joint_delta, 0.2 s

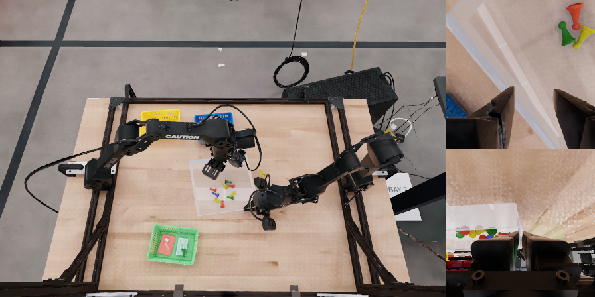R joints 16 102 31 31 5 8, -96 -74 32, -12 77 -63, -99 -13 2, 2. L joints 9 131 111 -68 0 38, 66 16 70, 0 -3 -100, -87 49 -2, 29. Camera -315 5 1036, 41 1 -91, 1 -100 -1

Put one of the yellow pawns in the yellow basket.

R500500500500500500498 L395493468514505389501
